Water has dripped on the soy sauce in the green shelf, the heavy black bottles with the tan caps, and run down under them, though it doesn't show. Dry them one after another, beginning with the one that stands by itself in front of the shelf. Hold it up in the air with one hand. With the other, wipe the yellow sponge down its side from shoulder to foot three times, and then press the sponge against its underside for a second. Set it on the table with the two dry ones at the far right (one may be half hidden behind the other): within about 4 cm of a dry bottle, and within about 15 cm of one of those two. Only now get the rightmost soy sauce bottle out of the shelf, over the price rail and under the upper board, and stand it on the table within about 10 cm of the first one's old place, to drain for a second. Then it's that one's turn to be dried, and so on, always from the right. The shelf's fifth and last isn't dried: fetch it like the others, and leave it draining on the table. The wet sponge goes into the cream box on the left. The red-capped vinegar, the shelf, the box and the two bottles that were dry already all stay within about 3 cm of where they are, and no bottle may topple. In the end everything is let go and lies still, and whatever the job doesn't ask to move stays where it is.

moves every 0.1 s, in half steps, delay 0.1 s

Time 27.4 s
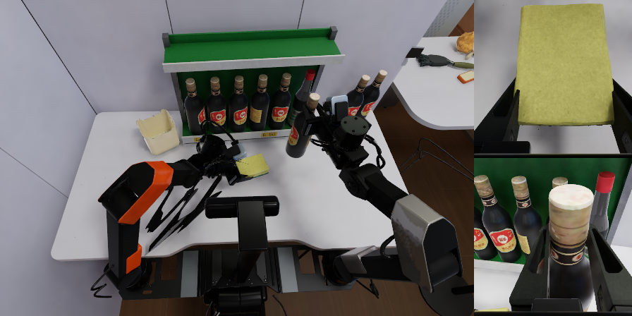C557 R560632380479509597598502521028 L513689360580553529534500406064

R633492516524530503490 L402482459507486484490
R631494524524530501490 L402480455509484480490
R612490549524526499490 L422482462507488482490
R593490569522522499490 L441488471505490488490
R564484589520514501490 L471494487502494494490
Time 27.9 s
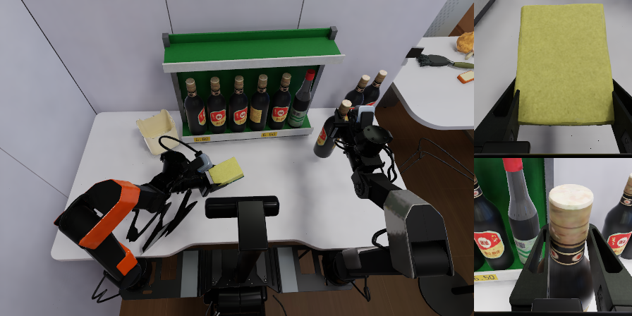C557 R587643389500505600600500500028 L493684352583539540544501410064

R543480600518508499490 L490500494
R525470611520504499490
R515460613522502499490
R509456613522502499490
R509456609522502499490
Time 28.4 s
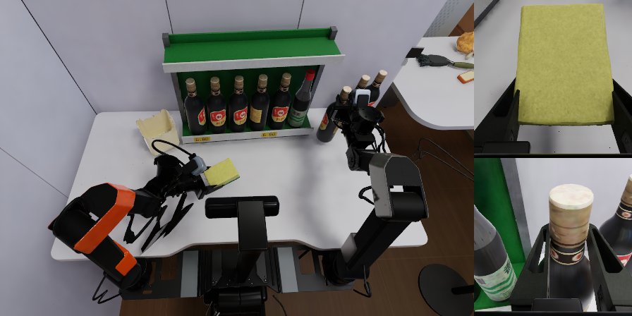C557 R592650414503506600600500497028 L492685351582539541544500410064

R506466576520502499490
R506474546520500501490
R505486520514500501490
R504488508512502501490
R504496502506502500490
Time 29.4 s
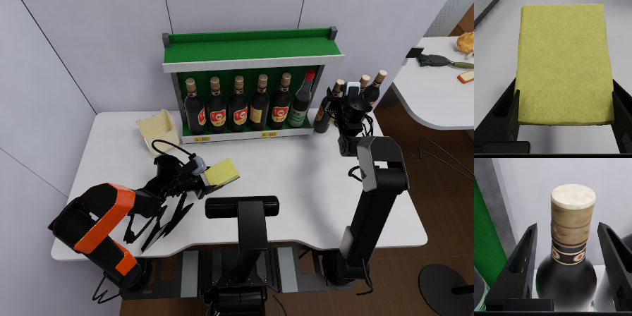C557 R593656425504505600600500496053 L492685351582539541545500410064

R504504498
R504504498
R504504498
R504504500
R504504500
R504504498
R506504498
R506504498
R504504500
R504504500
R504504498
R504504500
R504504500
R504504500
R504502498
R504504498
R504504500
R504504500
hold
R499502472
R497502446
R477492437500496500500
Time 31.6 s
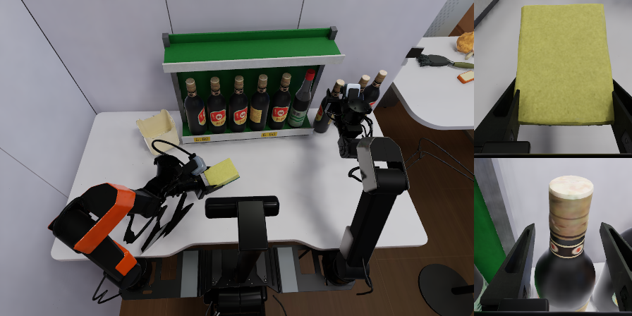C557 R593660422504507600600500496053 L492685351582539541545500410064

R457466440504492500500
R419458446506488500506
R392460451506484500506
R374466458506480500500
R374468460504480500500
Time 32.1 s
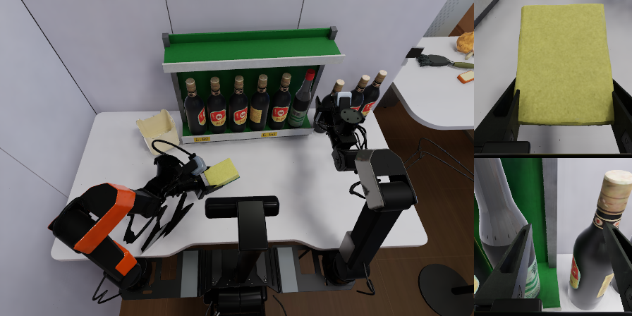C557 R575653410495503600600500505058 L492685351582539541545500410064

R372472462504480502500
R374472464506482502500
R395476471504484500500
R417482478504486500500
R457486488502492502500
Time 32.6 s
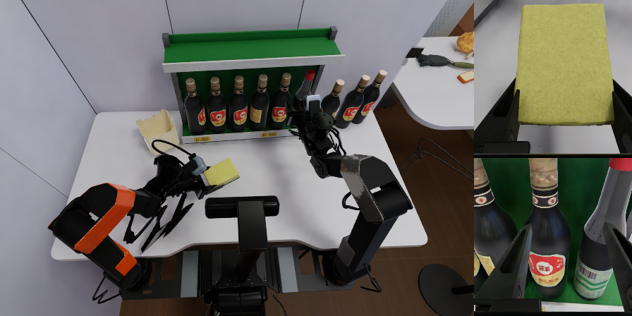C557 R549649403482502598598500518059 L492685351582539541545500410064

R484494495
R498496500
hold
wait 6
R497498522
R496498546
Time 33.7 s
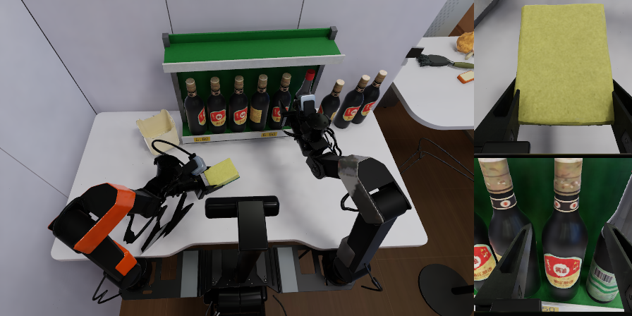C557 R546647403480501598598500520059 L492685351582539541545500410064

R493500570502502500493
R492514584498502498493
R488520578496500498489
R491518564496502498493
R496516536498502498460
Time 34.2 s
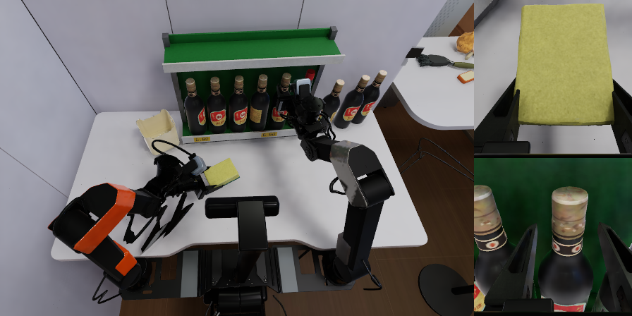C557 R544645419481499598598501519046 L492685351582539541545500410064

R499512516498500500460
R502510506498500500468
R500506504498500498472
R500508504498500498473
R500508502500500498473
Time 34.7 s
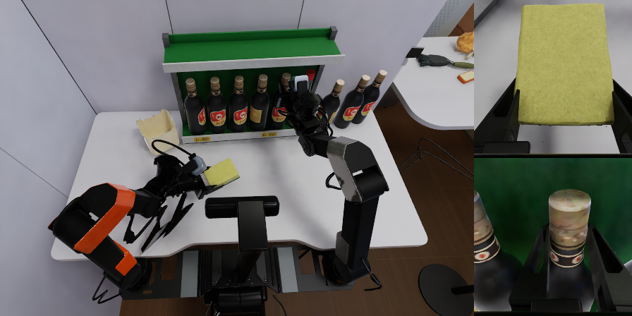C557 R544645420481500598598501519028 L492685351582539541545500410064

R500506502
R500508502
R500472496508500502490
R502438492516500505490
R503404486518500505490
R505370482520498507490
R505350470522498507490
R508330456528500509490
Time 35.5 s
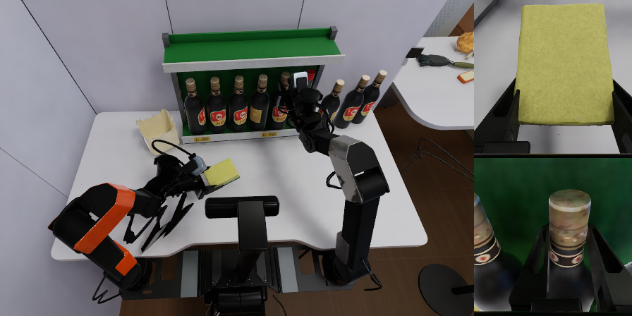C557 R544643420480506598598500520028 L492685351582539541545500410064

R514350417529500511490
R518380381527500511490
R507418354524492509490
R494438344522484509490
R469454352523468511490
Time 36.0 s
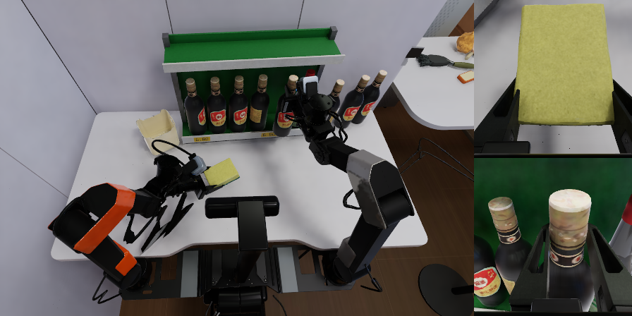C557 R545638399478505597598499522028 L492685351582539541545500410064

R448466365525454511490
R434484385525446511490
R429502398524444509490
R445512427520458509490
R462516452518472509490
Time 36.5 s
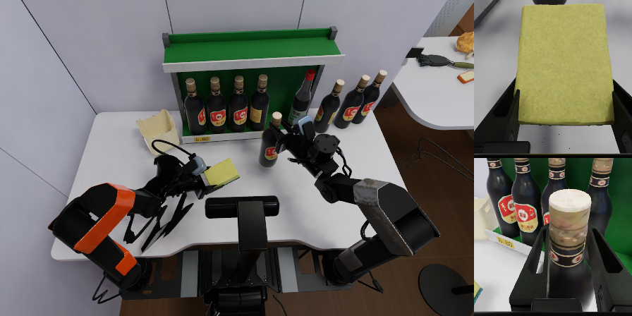C557 R528649374439501579579501561028 L492685351582539541545500410064

R483510477516488507490
R494504494512498507490
R498504502506500502490
R500526504496500496490
R500522502494500496523
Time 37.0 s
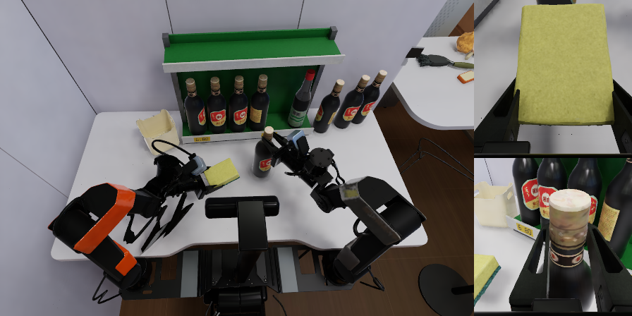C557 R526655372435499576576500565028 L492685351582539541545500410064

R500514500496500498523
R500510498498500498518
R500508500
R500508500
R502506500
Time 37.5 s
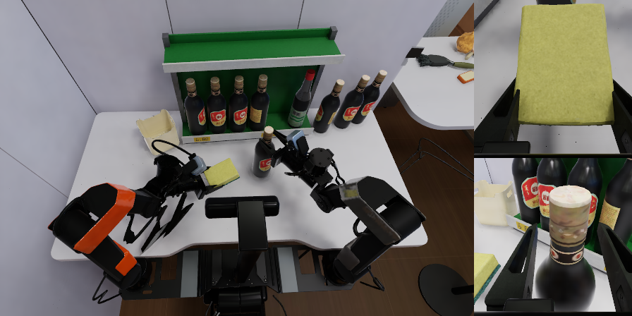C557 R526656372435500576576500565049 L492685351582539541545500410064

R502506500
R500506500
R500506498
R500506498
R500506500
R502506500
R502504500
R500504500
R500504500
R500504498
R500504498
R500504500
R500506500
R500506500
R500504500
R502506500
R502504500
R500504500
R500504500
R500504498
R500504498
R500506500 L506484504
R500506500498500498500 L512470507
R502508500496500496500 L521444513
R502506500496500496500 L529432517
R500502500496500498500 L533420520
L533420520
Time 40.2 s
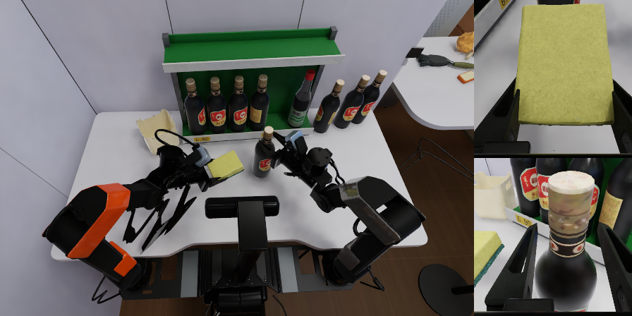C557 R526659372435504576576501565049 L496673354582540541545500411064

R500498500498500498500 L537426520
L539434522
R500498500500500498460 L535454518
R500498500500500498460 L531476516
R500500500500500498464 L520492507
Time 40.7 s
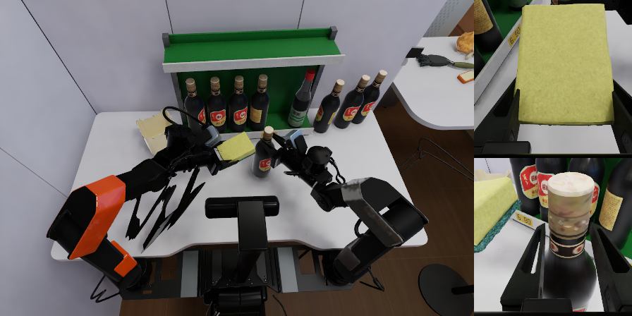C557 R526659372435506576576501565028 L504659359583538542545501411064

R500500500502500500472 L508500502
R500482500506500502472
R500466498510500504473
R500442496514500509490
R502416494519500511490
